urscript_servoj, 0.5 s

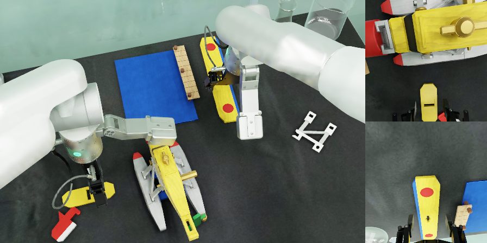R joints 85 12 -116 -36 -33 -43 35, 632 -157 47, 32 2 -95, 8 100 4, 56. L joints -88 23 111 -73 -25 43 -59, 472 135 44, 0 1 -100, -100 -3 0, 48. Camera 98 64 821, 51 -12 -85, -23 -97 0
servoj([1.4815, 0.2129, -2.0214, -0.6352, -0.5840, -0.7447, 0.6070]) # right
rq_move(51) # right
servoj([-1.5407, 0.4025, 1.9454, -1.2769, -0.4281, 0.7509, -1.0340]) # left
rq_move(82) # left

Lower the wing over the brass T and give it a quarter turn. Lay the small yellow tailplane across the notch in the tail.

servoj([1.4664, 0.1568, -2.0497, -0.5553, -0.6317, -0.7624, 0.5741]) # right
rq_move(48) # right
servoj([-1.5414, 0.4015, 1.9471, -1.2769, -0.4305, 0.7492, -1.0322]) # left
rq_move(87) # left
